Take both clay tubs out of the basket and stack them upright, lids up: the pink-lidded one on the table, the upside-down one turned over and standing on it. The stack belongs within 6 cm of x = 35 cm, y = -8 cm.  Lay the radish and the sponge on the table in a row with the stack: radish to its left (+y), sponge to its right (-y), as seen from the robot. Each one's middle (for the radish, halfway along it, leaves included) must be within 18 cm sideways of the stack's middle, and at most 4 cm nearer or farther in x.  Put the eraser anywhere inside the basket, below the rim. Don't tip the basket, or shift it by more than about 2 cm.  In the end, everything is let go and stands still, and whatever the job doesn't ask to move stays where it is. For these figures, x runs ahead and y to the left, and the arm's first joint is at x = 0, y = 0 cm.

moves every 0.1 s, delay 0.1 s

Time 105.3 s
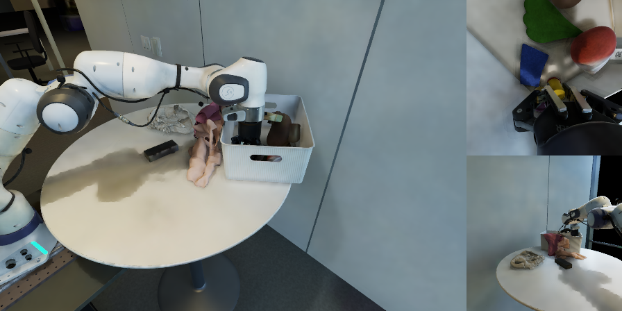C538 R513645420499598483576490436037e398572399

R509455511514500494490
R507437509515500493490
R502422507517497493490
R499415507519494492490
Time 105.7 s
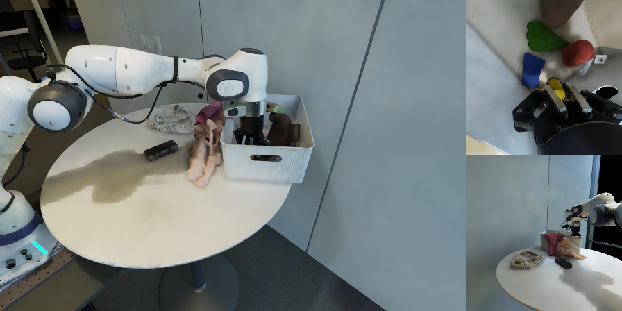C538 R516635422505600495576493435037e396568396

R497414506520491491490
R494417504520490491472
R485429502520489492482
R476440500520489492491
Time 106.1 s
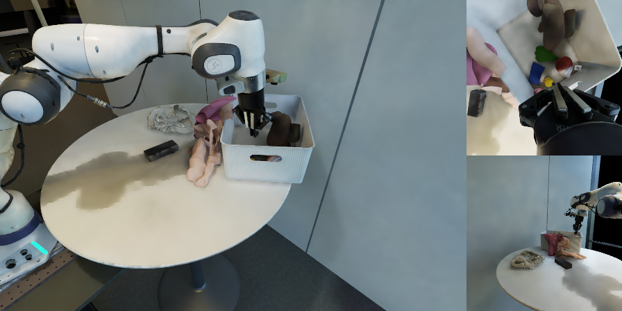C538 R517610423514598516580498441004e391559390

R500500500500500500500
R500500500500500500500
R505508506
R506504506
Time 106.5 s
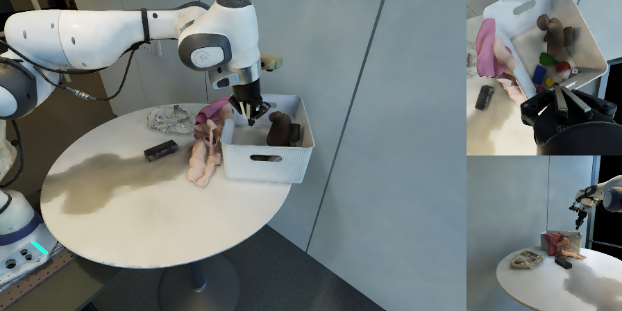C538 R515603422516595525583500445000e386553386

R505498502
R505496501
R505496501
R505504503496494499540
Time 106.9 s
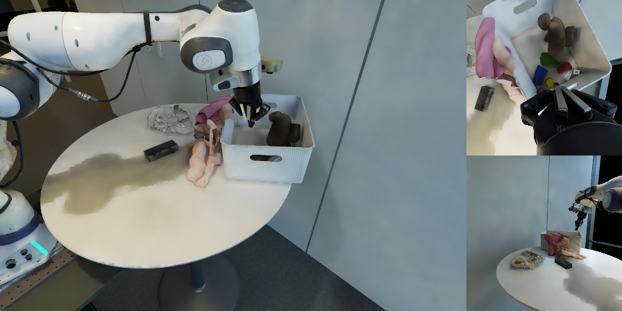C538 R515604423516595525583501445000e386553386

R505512506492487499540
R505520507489482499540
R505524509488479499538
R506525509487477499528
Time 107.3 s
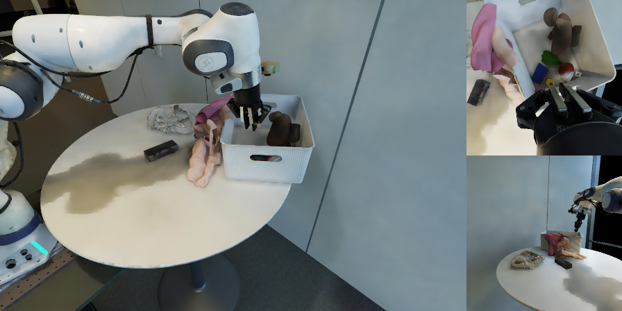C538 R514608424514597522590497456026e387555387

R507523508487477499519
R507522505487477500509
R506521503487477500500
R506519500488478501500
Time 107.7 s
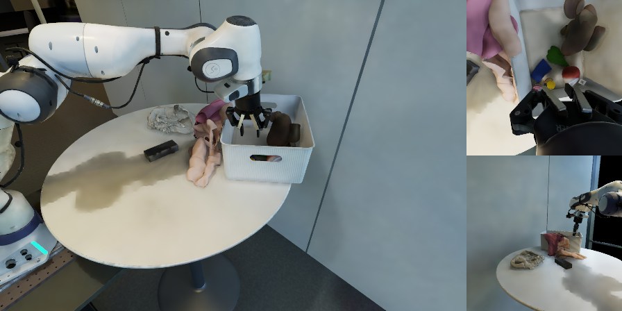C538 R515617427511598514597492479050e390558390

R505517497489480502500
R505513496490483502500
R506506496492489502500
R505504496493491502500
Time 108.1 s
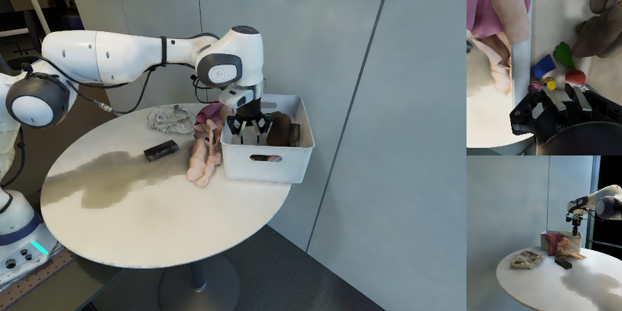C538 R514624427508599508600492499050e393562391

R505502496494492502500
R505503496494492502500
R505504496494492502500
R504505496493492502500
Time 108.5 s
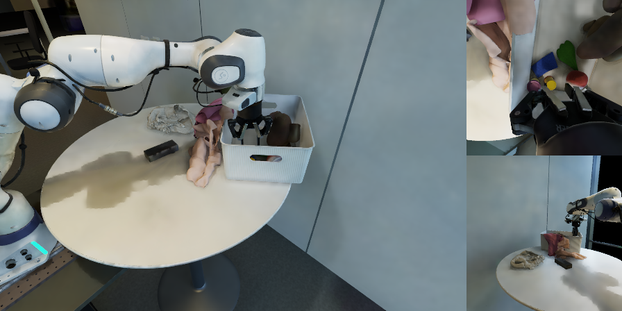C538 R515626426506600505599493509050e395564392

R504504496494493502500
R504501497495496501500
R504498498496498501500
R504496497496499500500
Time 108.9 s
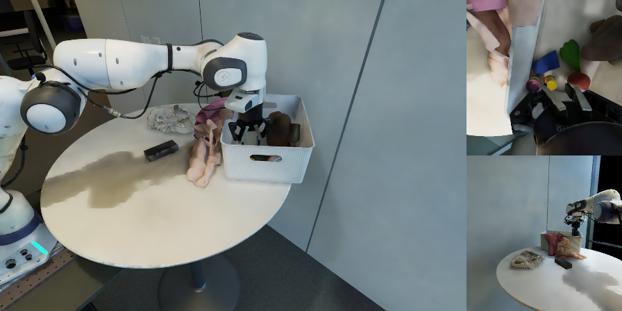C538 R515628426505600502599495515050e396566393

R503495497496500500500
R503496498497500500500
R503496498497500501500
R503496498497500501500
R503496498497500500500
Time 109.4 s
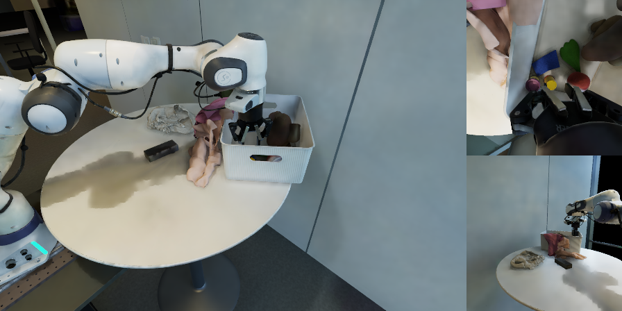C538 R515628426505600502599495516050e396567393

R503496498497500500500
R503496498497500500500
R503496498497500500500
R503496498497500500500
R503496498497501500500
R503496498497501500500
R503496498
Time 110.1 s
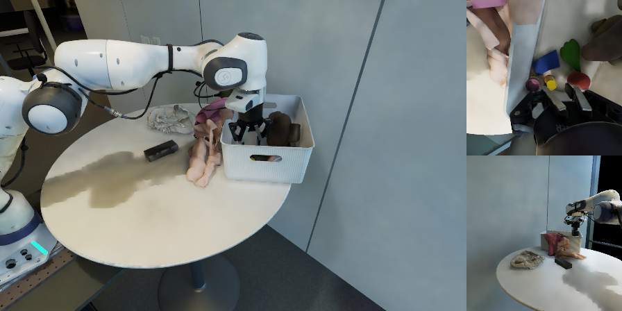C538 R515628425505600501599495516050e396567393

R503495498
R503495498
R503494498
R503494498
R503494498
R503494498
R503495498
R503495499
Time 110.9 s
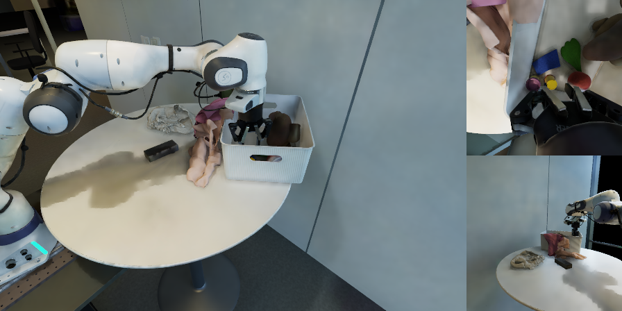C538 R515629425504600501599496517050e397567393

R504495500
R503495501
R503495500
R503495500
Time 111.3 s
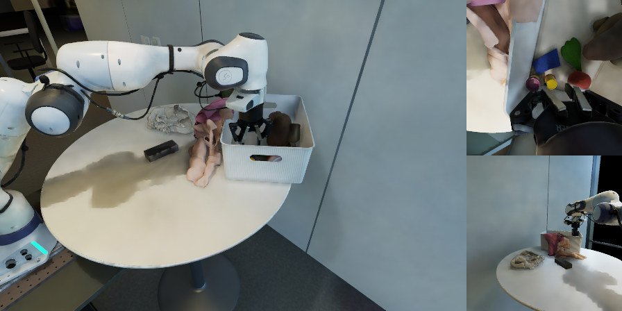C538 R515629425504600500599496517050e397568393

R503495500
R503509500498501501500
R502522499497501502500
R503522500497501502500
R504524500497501501500
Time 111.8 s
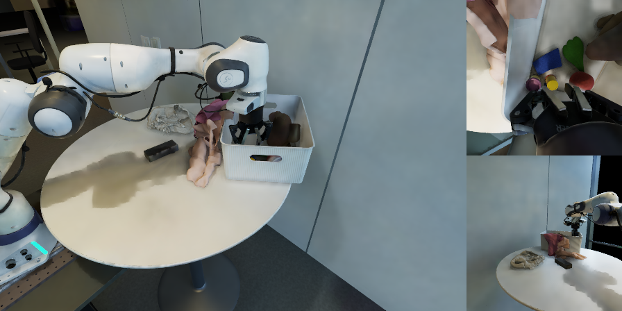C538 R515632425502600499599498517050e398570394

R505521500497502500500
R506517500497502498500
R507514499497502497500
R507512498497502496500
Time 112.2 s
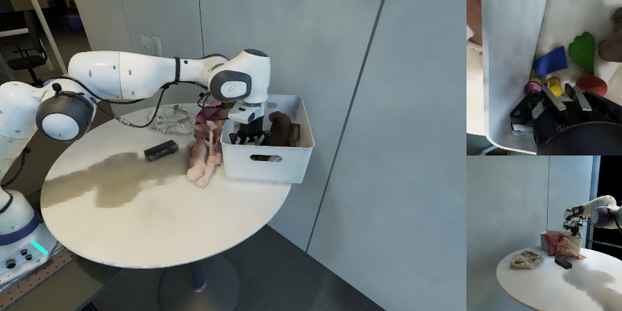C538 R514640425499600496598502518050e400573395

R506510497497502497500
R505508497497503497500
R505505497497503497500
R506503495494503496500
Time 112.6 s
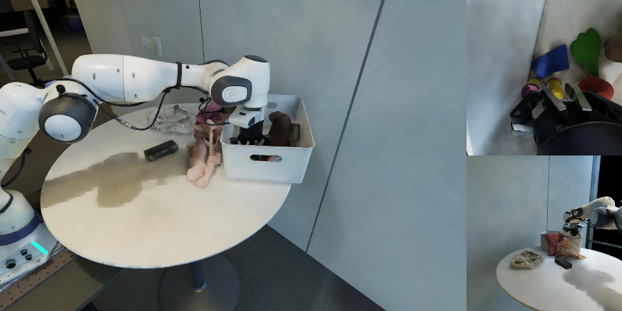C538 R514644424499600494598502518050e400574395

R506501492491502495500
R507500491489502495500
R506500493491502495500
R505499496494502496500
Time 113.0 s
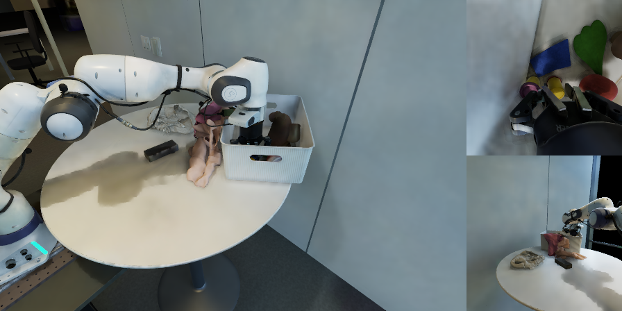C538 R515645422501599486598502518050e400574397

R505498497497503496500
R505497497499503497500
R505496497499503497500
R505496497499502497460
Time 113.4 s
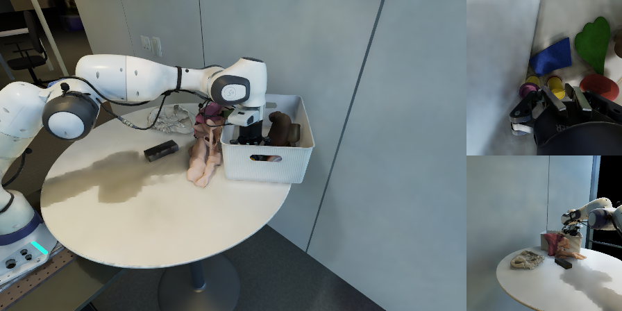C538 R515646422502599483598502518050e400575398

R505496498499502497460
R505496498500502497460
R505497498500502497463
R505497498500502497463
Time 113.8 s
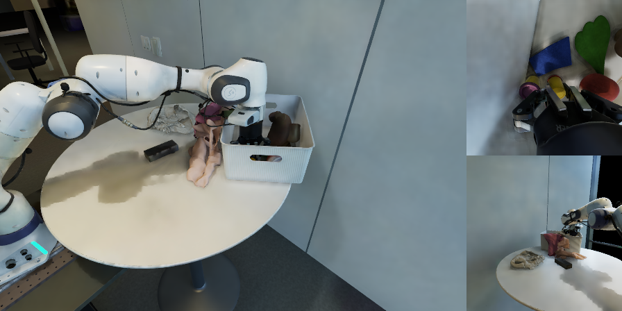C538 R515646422502599483598502518037e400575398

R505497498500502497463
R505497498500502497490
R505497498500502497490
R503497499500502498490
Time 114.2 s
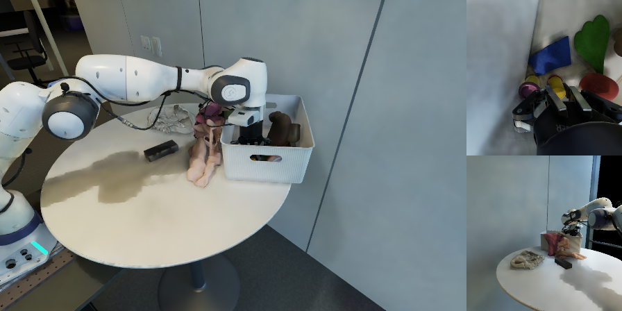C538 R516646422502599483598501517037e400575398

R501497500
R499497501
R499497502
R499497502
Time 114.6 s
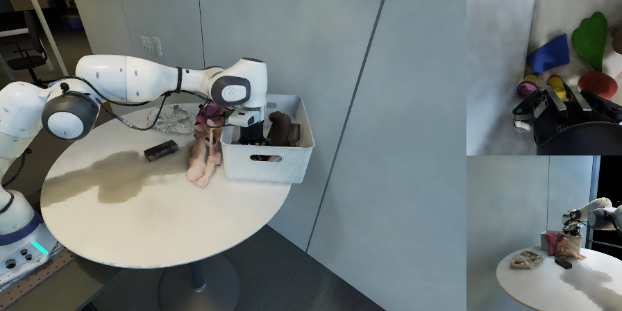C538 R516646421503598483599500516037e400575398

R499497502
R499497502
R499497502
R499497501
R499497501
R499497500
R499497500
R499498500
R499498500
R499498500
R499498500
R499498500
R499498501
R499498501
R499498501
R499498501
R499499501
R499499501
hold
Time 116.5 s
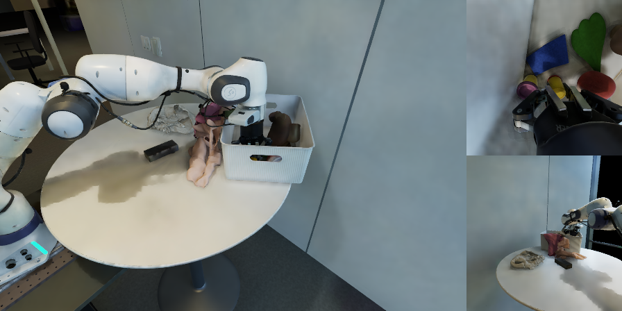C538 R517645421504598483599499516037e399574398

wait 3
R500485506506500500490
R501472512513500500490
R503452512516499498490
R504438508517498496490
R502428504518499494490
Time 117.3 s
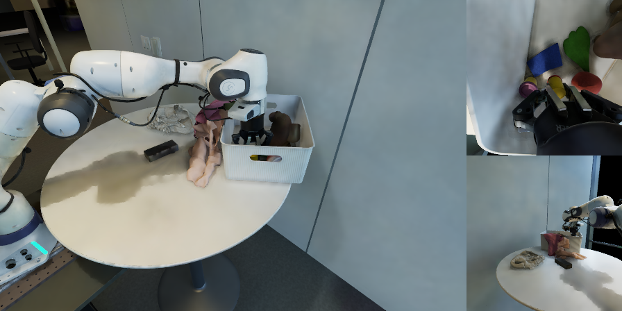C538 R517637425506600492599495514037e398572396

R500423503520500494490
R497423502521500494490
R496425501522500494490
R485438499522501495490
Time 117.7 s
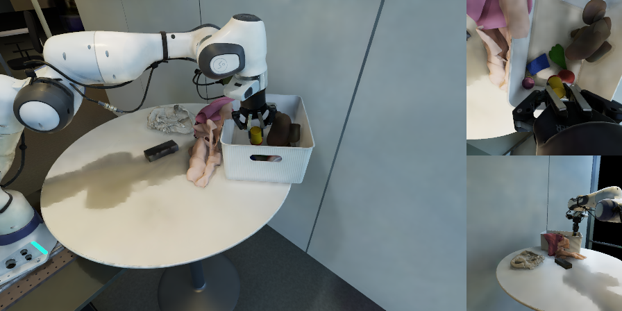C538 R519613426513598511599486509037e394563391

R476450497522501496490
R462472494519501498490
R451488491517500500490
R445499491514500502490
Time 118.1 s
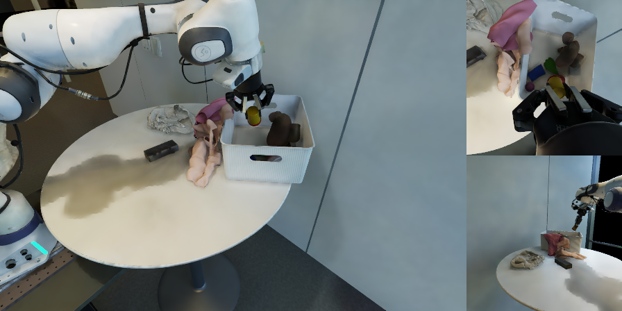C538 R515596425519593532598480501037e385552384

R441505490513500502490
R440507490512500502490
R440507490512500501490
R452506492509499500490
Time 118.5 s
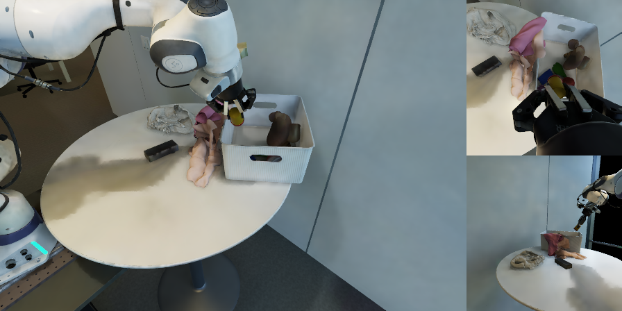C538 R500596422516588545599484496037e371541380

R454506493509499499490
R454507493510500499490
R451509492511500500490
R463507493508500499490
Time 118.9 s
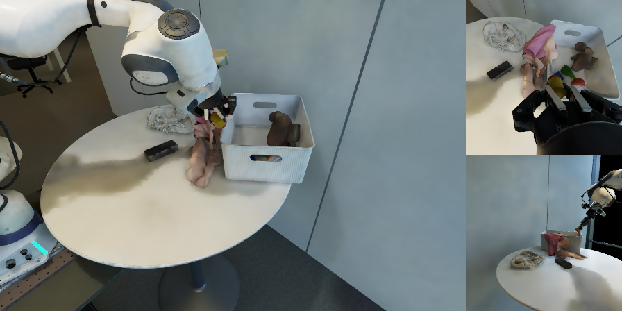C538 R487598420515583554599488492037e358535378

R463509492508500498490
R462511493510500498490
R458514492511500499490
R457518490512501499490
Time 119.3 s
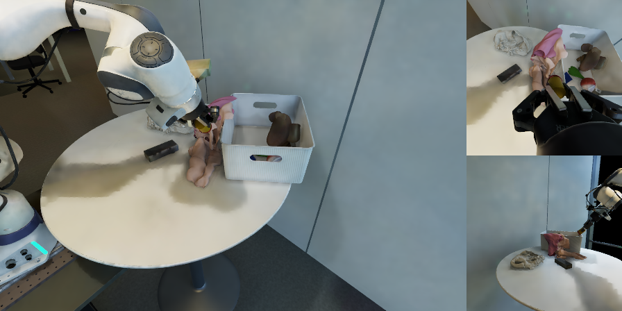C538 R476601417514577562599491489037e348532377

R457520490512501498490
R457521492513501498490
R459523493513501498490
R461525494512501498490
